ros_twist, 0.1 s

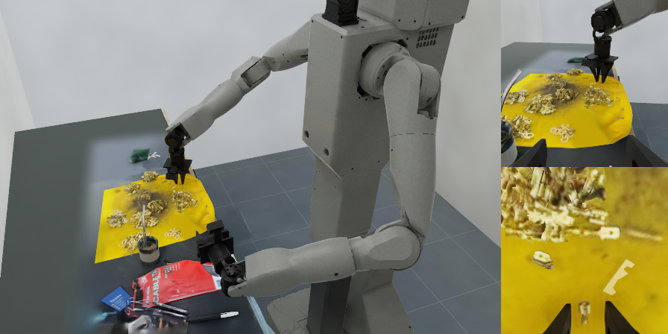R 482 -447 13, 0 0 -100, 84 -54 0, 22. L 547 70 189, -1 -100 0, -100 1 1, 53. Base. Camera 862 1072 1138, -34 -75 -57, -91 42 0

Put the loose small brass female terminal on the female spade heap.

right_twist: {linear: {x: 0.004, y: 0.001, z: 0.006}, angular: {x: -0.01, y: 0.02, z: -0.03}}
right_gripper: {position: 0.009}
left_twist: {linear: {x: 0.000, y: 0.000, z: 0.000}, angular: {x: 0.00, y: 0.00, z: 0.00}}
left_gripper: {position: 0.052}
cmd_vel: {linear: {x: 0.000, y: 0.000}, angular: {z: 0.00}}
